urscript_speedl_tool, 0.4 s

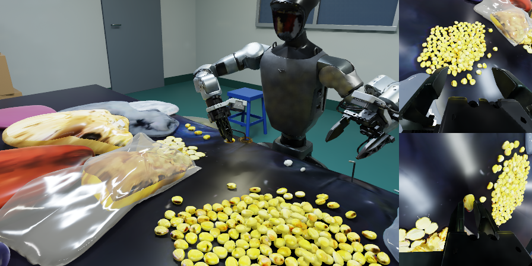R 86 344 783, 36 86 -35, 17 -43 -89, 15. L 326 274 584, -76 59 -27, -37 -5 93, 82. Camera 438, 0 38 92, 100 0 0

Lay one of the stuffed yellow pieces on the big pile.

speedl(in_tool([0.003, 0.094, 0.072, -0.26, 0.00, 0.69]), a=5) # right
rq_move(217) # right
speedl(in_tool([0.000, 0.000, 0.000, 0.00, 0.00, 0.00]), a=5) # left
rq_move(0) # left
